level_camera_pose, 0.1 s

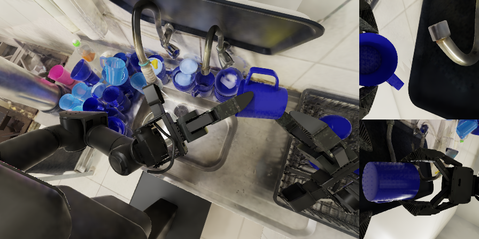R 142 353 124, -65 -28 71, -3 -92 -39, 95. L 97 348 140, 91 -13 40, -1 -96 -29, 80. Camera 866, -16 95 26, 99 16 0
R535588281435472571497408461095 L524587285591487540499404471080

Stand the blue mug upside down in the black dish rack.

R534587281435472571497408461095 L526585285591487540499405470066
